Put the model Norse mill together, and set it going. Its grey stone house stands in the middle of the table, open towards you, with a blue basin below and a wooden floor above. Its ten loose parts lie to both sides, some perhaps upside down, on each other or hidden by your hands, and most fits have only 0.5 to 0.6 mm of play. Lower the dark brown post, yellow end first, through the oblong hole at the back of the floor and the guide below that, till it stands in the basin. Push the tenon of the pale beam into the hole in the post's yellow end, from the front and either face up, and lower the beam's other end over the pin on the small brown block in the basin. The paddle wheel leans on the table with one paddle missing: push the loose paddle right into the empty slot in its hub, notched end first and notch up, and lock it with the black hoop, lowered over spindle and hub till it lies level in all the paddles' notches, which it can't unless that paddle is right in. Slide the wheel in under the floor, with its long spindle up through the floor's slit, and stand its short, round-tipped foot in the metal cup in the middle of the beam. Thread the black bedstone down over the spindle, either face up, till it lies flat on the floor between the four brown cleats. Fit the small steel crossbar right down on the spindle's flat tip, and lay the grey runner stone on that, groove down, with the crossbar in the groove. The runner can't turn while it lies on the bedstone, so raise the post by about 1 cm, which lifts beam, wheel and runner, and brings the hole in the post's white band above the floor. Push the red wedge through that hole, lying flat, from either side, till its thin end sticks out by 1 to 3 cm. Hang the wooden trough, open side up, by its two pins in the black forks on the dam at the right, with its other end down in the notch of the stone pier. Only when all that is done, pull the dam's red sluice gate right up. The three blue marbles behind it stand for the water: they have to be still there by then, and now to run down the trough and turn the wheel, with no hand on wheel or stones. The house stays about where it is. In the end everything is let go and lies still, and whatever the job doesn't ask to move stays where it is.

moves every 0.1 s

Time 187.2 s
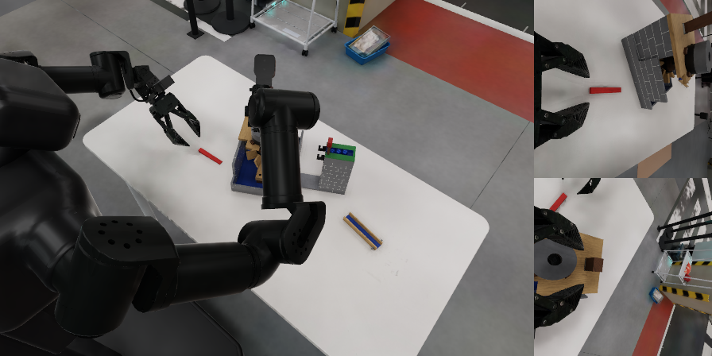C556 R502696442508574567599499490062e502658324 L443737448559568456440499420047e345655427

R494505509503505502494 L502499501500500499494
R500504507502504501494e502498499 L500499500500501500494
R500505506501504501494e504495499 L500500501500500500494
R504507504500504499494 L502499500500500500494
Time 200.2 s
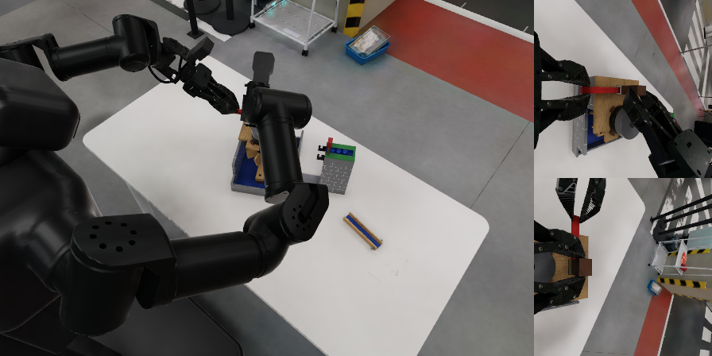C556 R503699451514572568598500480030e504652328 L480706454572567484481498402013e356651432

L502499500
L502499499
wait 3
L501501499
L501501500
hold
L501500500
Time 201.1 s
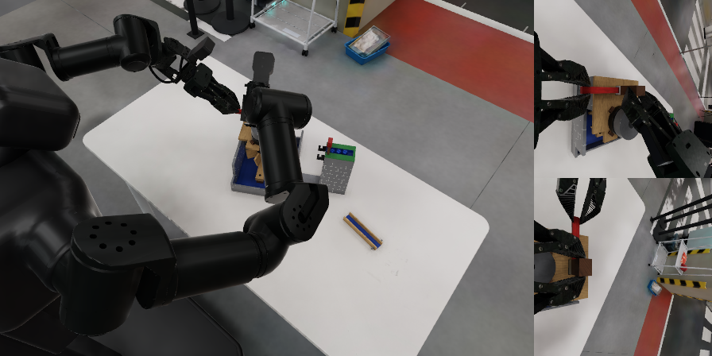C556 R503699451513572568598500480030e504652328 L480706454572567485481498402013e357651432

L501499500
hold
L501501500
L502501500
L503500499
L503499499
L503499499
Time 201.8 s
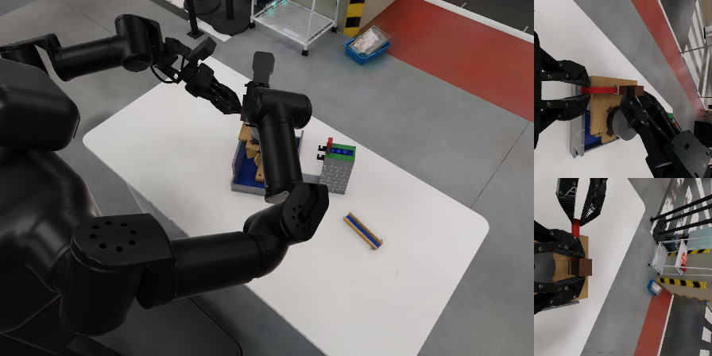C556 R503699451513572568598500480030e504652328 L481706453572567484481498402013e358651432

L504500499
L505500498
L505500498
L505500499
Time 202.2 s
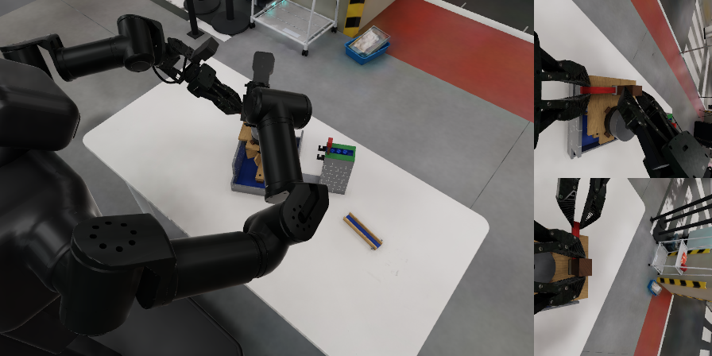C556 R503699451513572568598500480030e504652328 L483706453572567485481498402013e359651432

L505500499
L505500498
L505500498
L506500498
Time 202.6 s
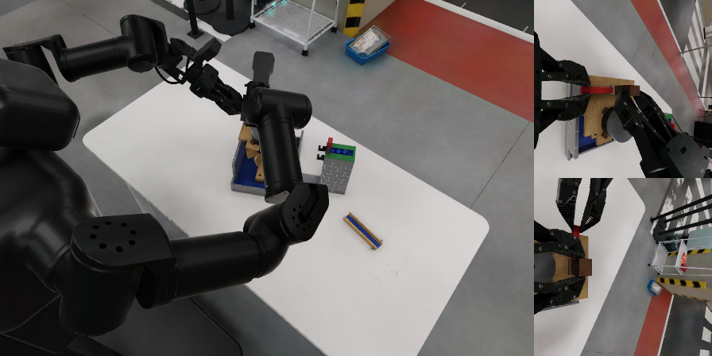C556 R503699451513572568598500480030e504652328 L485706453572567485481498402013e361651432

L506500499
L506500498
L505500498
L505500499
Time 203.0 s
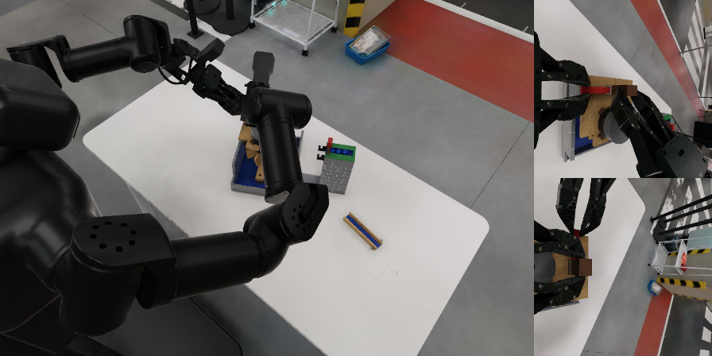C556 R503699451513572568598500480030e504652328 L487706452572567485481498402013e363651432

L505500499
L505500498
L505500498
L506500498
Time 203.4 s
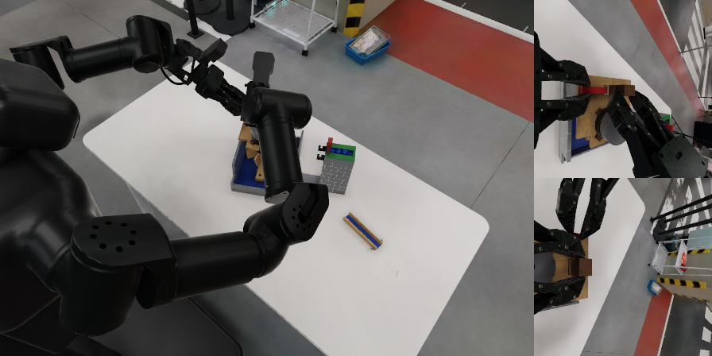C556 R503699451513572568598500480030e504652328 L489706452572567485481498402013e365652432

L506500498
L505500498
L506501499
L507501499
